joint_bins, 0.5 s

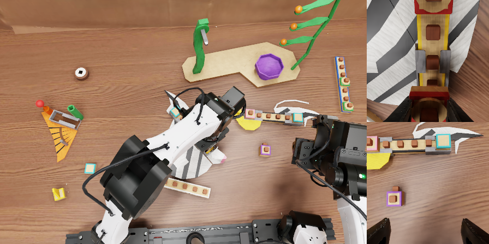R joints -11 49 45 -59 -3 -1, 212 -294 176, 48 -9 -87, -18 -98 0, 63. L joints -47 119 91 -62 -1 -83, 274 -35 73, -1 1 -100, 58 -81 -1, 30. Camera 44 46 888, 34 -2 -94, -6 -100 0

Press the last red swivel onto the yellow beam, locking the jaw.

128 128 128 128 128 128 172 123 128 119 140 126 120 0
